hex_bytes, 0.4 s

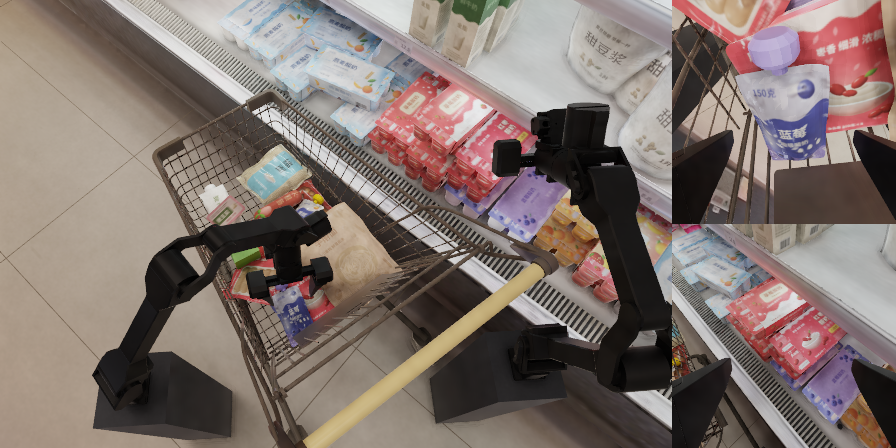R 365 749 528, -7 66 75, 100 1 9, 86. L -100 1072 334, 0 93 -36, 96 10 26, 86. Camera 1206, 0 90 44, 100 0 0

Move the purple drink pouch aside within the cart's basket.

8008008008008008000008037FA860800800800015
